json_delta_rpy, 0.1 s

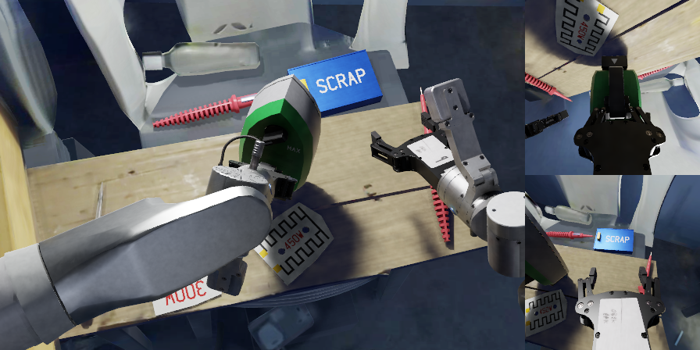R 460 -209 176, 80 16 -58, 18 -98 -3, 70. L 437 -9 189, 40 -23 -89, 51 86 0, 22. Camera 124 68 1119, 32 -7 -95, -22 -97 0

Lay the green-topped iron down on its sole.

{"right": {"position": {"x": 0.0, "y": -0.8, "z": -0.1}, "rotation": {"roll": -0.3, "pitch": 0.0, "yaw": 0.1}}, "left": {"position": {"x": 0.1, "y": -0.5, "z": 0.6}, "rotation": {"roll": 0.5, "pitch": 0.5, "yaw": 4.0}, "grip": 0.00}}
